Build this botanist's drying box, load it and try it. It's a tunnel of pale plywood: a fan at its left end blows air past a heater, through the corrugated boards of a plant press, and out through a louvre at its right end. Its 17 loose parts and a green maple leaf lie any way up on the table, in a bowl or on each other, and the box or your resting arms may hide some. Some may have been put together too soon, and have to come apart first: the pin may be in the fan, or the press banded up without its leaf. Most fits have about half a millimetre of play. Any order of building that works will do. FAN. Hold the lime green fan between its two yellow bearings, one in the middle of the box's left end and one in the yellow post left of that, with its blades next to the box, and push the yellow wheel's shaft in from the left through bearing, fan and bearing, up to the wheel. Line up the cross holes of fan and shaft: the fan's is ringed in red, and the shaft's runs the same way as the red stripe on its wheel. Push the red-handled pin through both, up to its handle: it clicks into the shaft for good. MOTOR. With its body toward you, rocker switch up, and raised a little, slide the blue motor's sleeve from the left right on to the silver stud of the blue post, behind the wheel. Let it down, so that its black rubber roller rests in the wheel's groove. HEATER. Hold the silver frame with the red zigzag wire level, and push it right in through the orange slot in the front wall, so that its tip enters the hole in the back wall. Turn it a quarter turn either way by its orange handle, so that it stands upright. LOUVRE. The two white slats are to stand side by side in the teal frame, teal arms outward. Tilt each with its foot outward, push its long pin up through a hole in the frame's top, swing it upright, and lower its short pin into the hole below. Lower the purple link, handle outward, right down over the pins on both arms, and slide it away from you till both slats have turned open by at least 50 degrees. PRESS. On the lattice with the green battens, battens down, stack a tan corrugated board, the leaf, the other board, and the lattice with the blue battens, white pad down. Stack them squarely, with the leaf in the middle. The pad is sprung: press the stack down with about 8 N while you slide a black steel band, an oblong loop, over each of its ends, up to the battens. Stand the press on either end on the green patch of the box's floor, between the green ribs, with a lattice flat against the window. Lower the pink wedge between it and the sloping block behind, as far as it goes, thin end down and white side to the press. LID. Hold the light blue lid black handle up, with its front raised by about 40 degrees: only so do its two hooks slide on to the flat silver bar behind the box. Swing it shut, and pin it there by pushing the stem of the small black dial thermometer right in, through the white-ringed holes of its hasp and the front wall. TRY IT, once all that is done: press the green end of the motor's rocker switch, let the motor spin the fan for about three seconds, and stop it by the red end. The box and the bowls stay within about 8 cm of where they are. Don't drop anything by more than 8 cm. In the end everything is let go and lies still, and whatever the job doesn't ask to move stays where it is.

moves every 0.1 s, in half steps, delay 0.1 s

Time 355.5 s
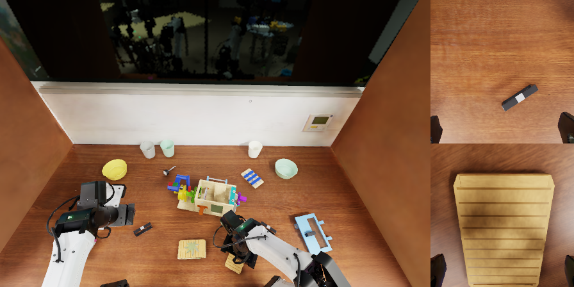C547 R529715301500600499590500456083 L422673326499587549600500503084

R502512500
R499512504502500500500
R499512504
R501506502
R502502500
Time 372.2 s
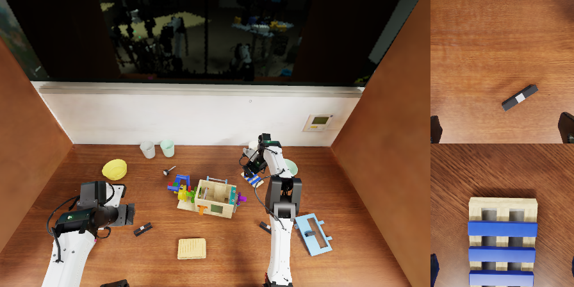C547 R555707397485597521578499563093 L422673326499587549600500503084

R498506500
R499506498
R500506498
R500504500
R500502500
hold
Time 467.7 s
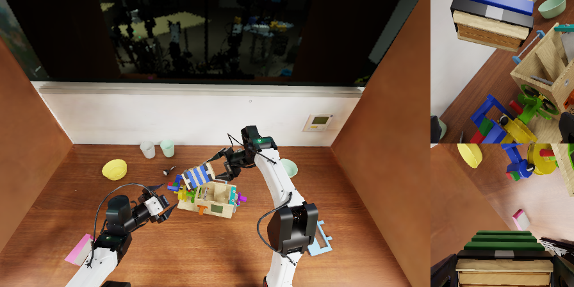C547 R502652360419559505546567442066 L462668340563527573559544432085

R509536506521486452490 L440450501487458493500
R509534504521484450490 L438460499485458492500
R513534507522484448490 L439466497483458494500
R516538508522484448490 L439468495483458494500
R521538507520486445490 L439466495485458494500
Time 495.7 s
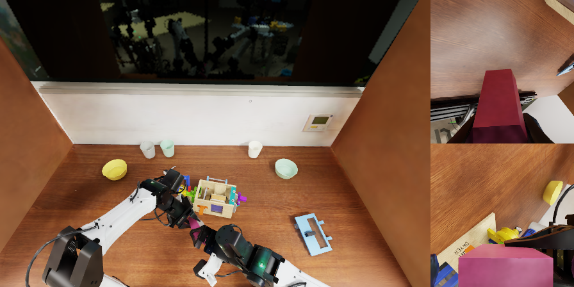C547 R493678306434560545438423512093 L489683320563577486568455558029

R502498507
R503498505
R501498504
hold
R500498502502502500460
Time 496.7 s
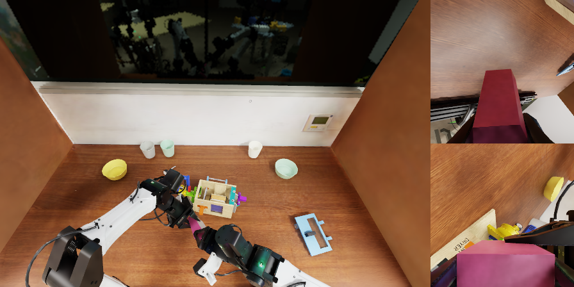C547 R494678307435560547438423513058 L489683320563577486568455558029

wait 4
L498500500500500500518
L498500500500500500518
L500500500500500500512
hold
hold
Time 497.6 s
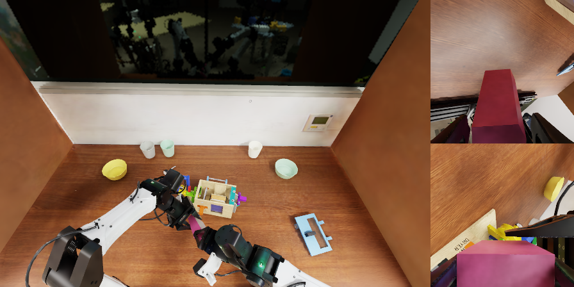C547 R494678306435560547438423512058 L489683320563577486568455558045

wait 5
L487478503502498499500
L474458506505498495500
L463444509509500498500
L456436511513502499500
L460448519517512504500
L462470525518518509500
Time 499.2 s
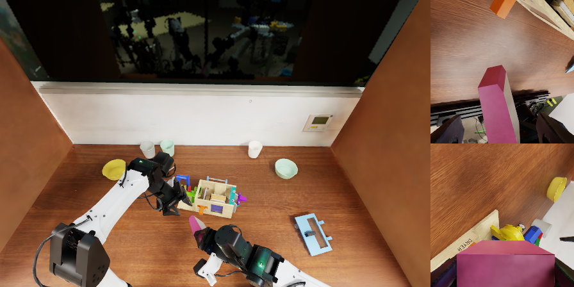C547 R494679306436562546437424515058 L479671330554583488579454539054

R490442532494520515490 L451518554524526519500
R495448534488524514490 L448516559522526518500
R494448538488528515490 L444518564522524518500
R496450538487530517490 L442522566520526520507
R498454539486532515490 L441524568520526520507
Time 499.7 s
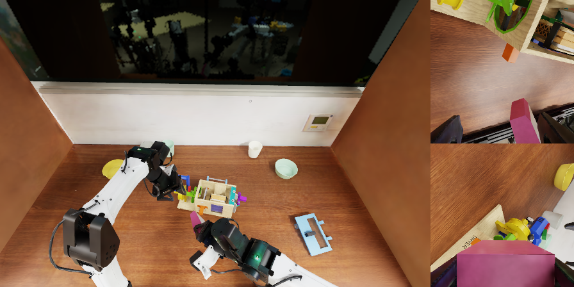C547 R493676310440565547441425529058 L471673343545589494588456519057

R498450541483532516490 L440524573522526520500
R497448543485534517490 L438526571520526520500
R498450541485534517490 L437526570520526520500
R498452541485534517490 L437528570518526519500
R497458534492526516490 L451522545513520516500
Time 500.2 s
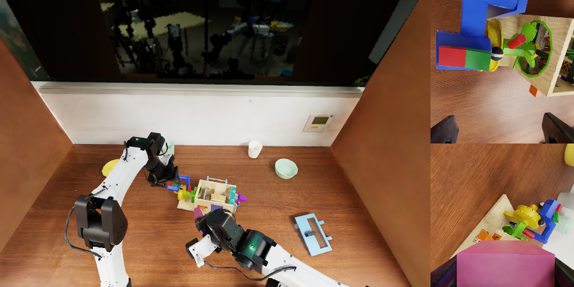C547 R494673314446569548451428549058 L462677359537593501593463500061

R497458534492526516490 L453524546513518516507
R499458535490526514490 L451522554515520514507
R500454539490530516490 L443526568516520517500
R500458533494524515490 L450526551511516513500
R500460533492526515490 L452528550513518516500
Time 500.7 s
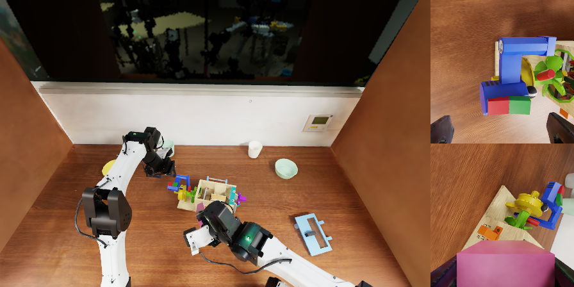C547 R494671318451571550463431563058 L454680370532595506594470486068

R501460535490528514490 L450528557516520517500
R500456541490532516490 L445530570518522517500
R499458535495526513490 L452528550511516515500
R501460535494528515490 L450532549513518516500
R502460540492532515490 L449532555516520517500
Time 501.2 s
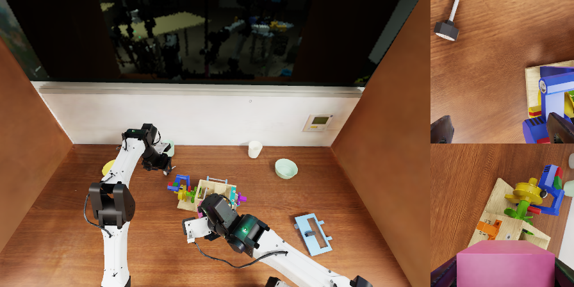C547 R494668322455574550477437574058 L447685382526596513593478471068

R504460542490534514490 L448532559518522517500
R503458546487538517490 L443540560519524521500
R506456549487544519490 L443544562523528524500
R504460542492534516490 L454534542515522520500
R506460543491538518490 L459530523513524520500
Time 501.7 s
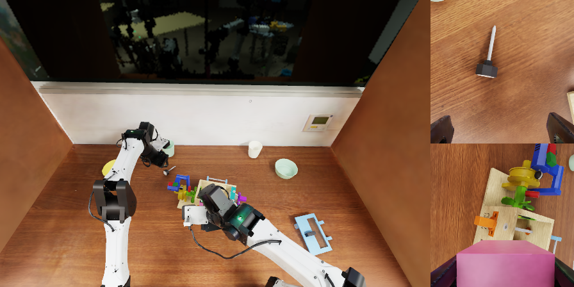C547 R495666327462578550495444583058 L440690395521595524589491456068

R507462547489542518490 L461524515518526519500
R509460554487550519490 L468530504516526519500
R508460556486552521490 L471518491512524518500
R511462552488550522490 L490516489505516512500
R510462550491548520490 L506526485498510508500
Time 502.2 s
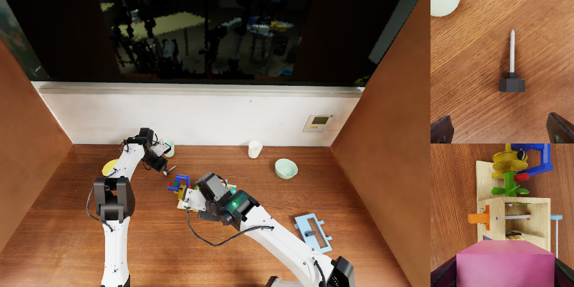C547 R497663334471582550524456587058 L437700399518593531581504441068

R509466544494540517490 L511538482493504504500
R511466546494544517490 L510540484491502504500
R514468549491548518490 L514542485489502503500
R515468555491552518490 L507538487491500504500
R517468556493554521490 L501536488491500504500
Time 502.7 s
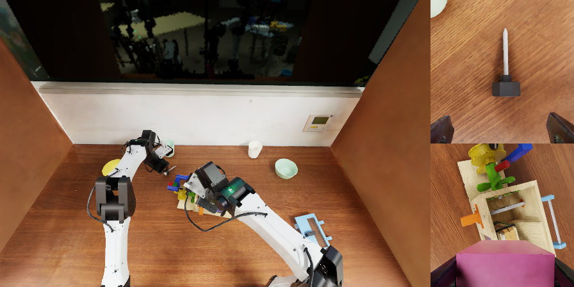C547 R499661340479585548549467581058 L440703398518594529579503439068

R519470554493556519490 L497528489493498504500
R521470555493556519490 L495526488493498502500
R521472555495558519490 L495526488493498502500
R523476555495558519490 L495526488493498502500
R526478552496558517490 L495524488493498502500
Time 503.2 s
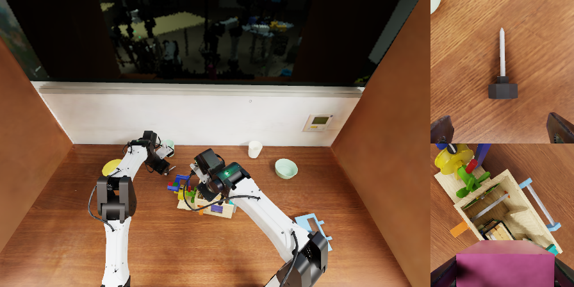C547 R501660347487588546573477565058 L440704398518594528579503439068

R526478552496558517490 L496518491493498502500
R526480552497558518490 L497512495
R528480553500558516490 L499506498
R530482551498558516490
R533484550498560514490
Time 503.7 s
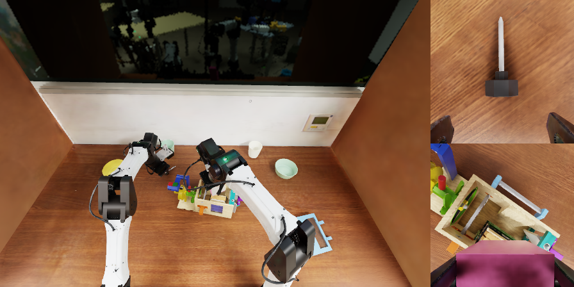C547 R506660355496591541593488534058 L439707397517595526580502440068

R533486550500560515490 L502496500
R533488548503560513490 L501496502
R534488546503558513490 L501496502
R536488546503558513490 L501494504
R533490541503550511490 L501494504
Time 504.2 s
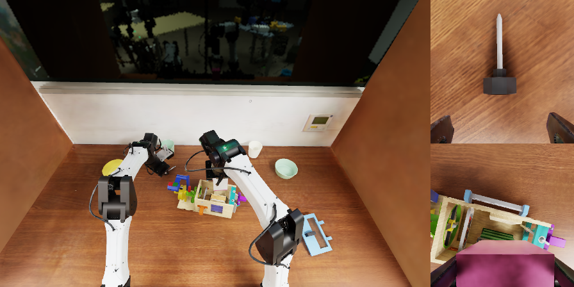C547 R510660360504593537600495504058 L439707397517595525580502440068

R530490537504544509490 L501496504
R514498524507528506490 L500494506
R504502517507516504490 L501494504
R499508512508508502490 L501496504
R501512504
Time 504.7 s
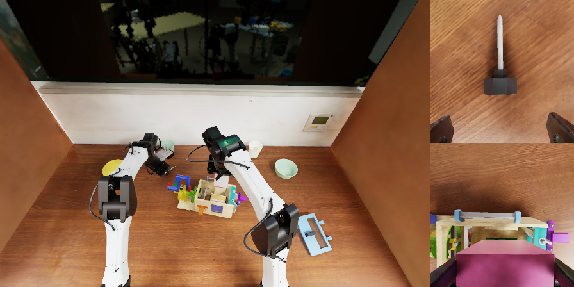C547 R513662364507593536599499484058 L439707397517595525580502440068

R501506502
R498498500506500500490
R494494500508498500490
R496490499508498500490
R500480500510500502490
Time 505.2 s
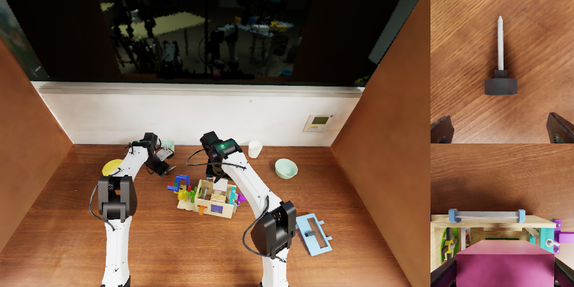C547 R511668364508594533599498483058 L439707397517595525580502440068

R503474503510500502490
R503470503510500502490
R503472505510500502490
R503472505510500502490
R503474505510500502490
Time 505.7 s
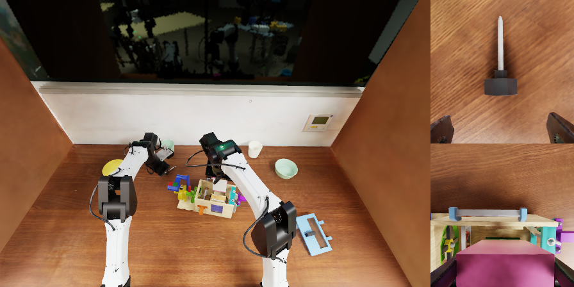C547 R511667363507593535599499483058 L439707397517595525580502440068

R503482503506500500490
R501492502
hold
hold
hold
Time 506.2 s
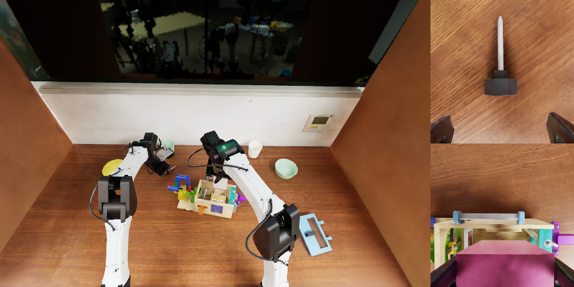C547 R512664364507592538598500483058 L439707397517595525580502440068

hold
R498514500
R497528497
R500552494
R503568488
R503574486
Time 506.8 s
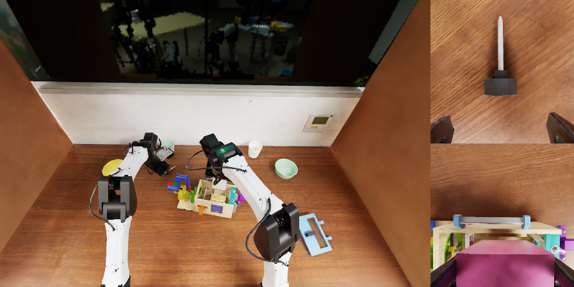C547 R511669365506592539599500483058 L439707397517595525580502440068

R504570485
R504552485
R506542485
R505534489
R505534489
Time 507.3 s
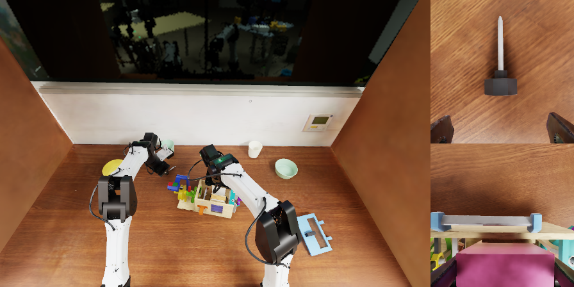C547 R511682364507592538599500483058 L439707397517595525580502440068

R505532489
R505526489
R504524491
R504522493
R506522493
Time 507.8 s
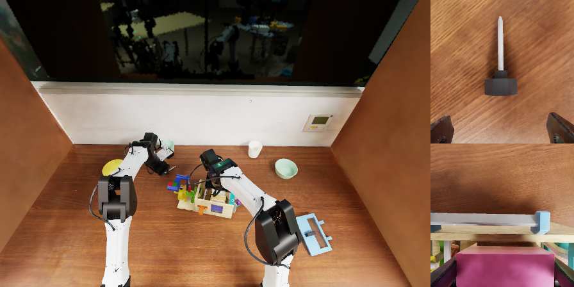C547 R511687363507592538599499484058 L439707397517595525580502440068

R506522493
R505520495
R505514495
R505510495
R505510495
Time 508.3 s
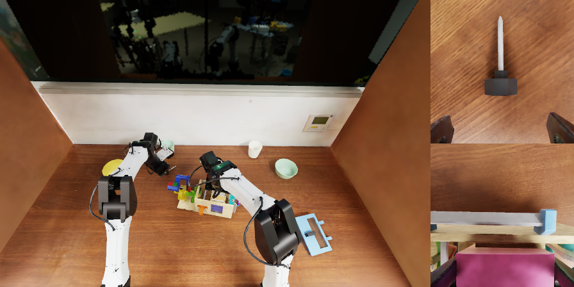C547 R511689363507592538599499484058 L439707397517595525580502440068

R507510496
R507508496
R505504497
R504500499
hold
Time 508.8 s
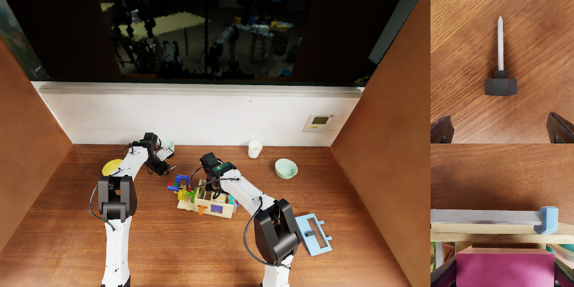C547 R511690362507592538599499483058 L439707397517595525580502440068

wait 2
R501516494496500499490
R502532492492500498490
R502534492492500498490
R503542488491500496490
R502546486489500495490
R502546486487498495490
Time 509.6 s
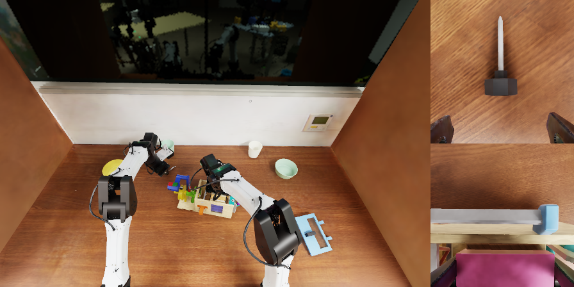C547 R511692362508592538598499483058 L439707397517595525580502440068

R503546486486498497490
R504550485486498497490
R502550484486498497490
R503550482485498496490
R503552480485498496490
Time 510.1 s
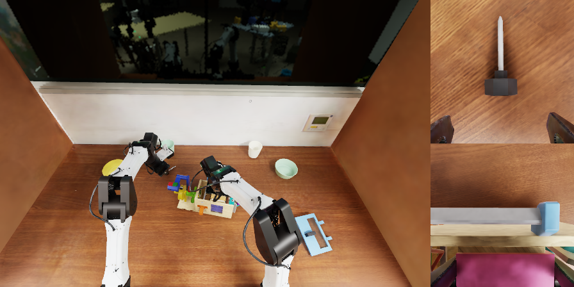C547 R512694362509592538598498482058 L439707397517595525580502440068

R503552480485498496490
R501552480485498496490
R501550480485498496490
R503550480485498496490
R503550480485498496490
R503550480485498496490
R503550480485498496490
R503550480485498496490
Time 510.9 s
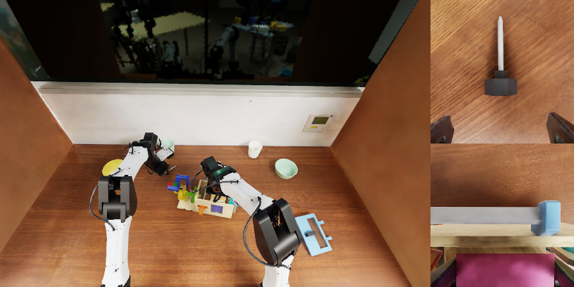C547 R512694362508592539598498482058 L439707397517595525580502440068

R503550480485498496490
R503550480485498496490
R502526490492498498490
R500500500500500500490
R500502500498500500514
R498502500498500500511
R498502500498500500507
hold
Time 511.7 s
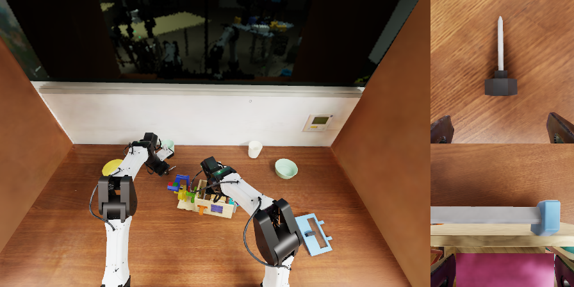C547 R512694362508592539598498482068 L439707397517595525580502440068

hold
hold
hold
hold
hold
R497500503
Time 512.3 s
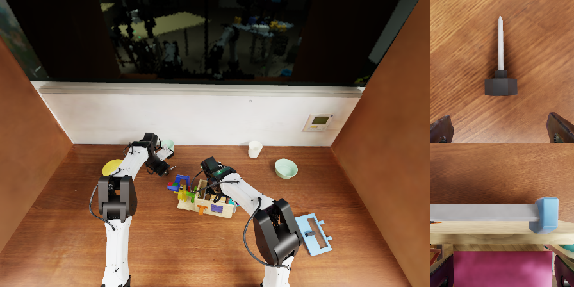C547 R512694361509592538598498482068 L439707397517595525580502440068

R499500504
R497500505
R497500503
hold
R500506500
R500506500
R500506500
R500506500
hold
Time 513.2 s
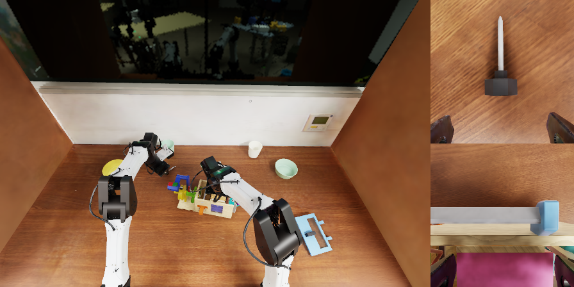C547 R512694362509592538598498482068 L439707397517595525580502440068

hold
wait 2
R498484493
R497468487
R498444483
R499422481505500503500
